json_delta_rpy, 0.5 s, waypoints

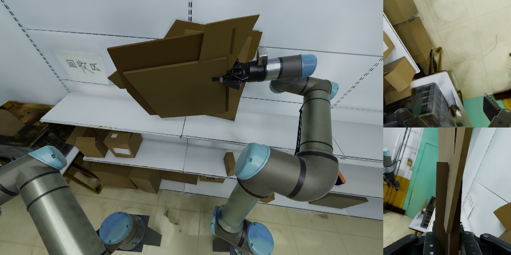R 465 -67 894, 4 98 -20, 94 2 33, 26. L 97 667 632, 20 43 -88, -92 40 -2, 87. Camera -56 1 1184, 65 2 -76, 7 -100 3

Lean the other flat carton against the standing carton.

{"right": {"position": {"x": 99.4, "y": -107.7, "z": -51.8}, "rotation": {"roll": 10.3, "pitch": 18.6, "yaw": -0.9}, "grip": 0.00}, "left": {"position": {"x": 0.0, "y": 0.0, "z": 0.1}, "rotation": {"roll": -0.1, "pitch": 0.0, "yaw": 0.0}}}
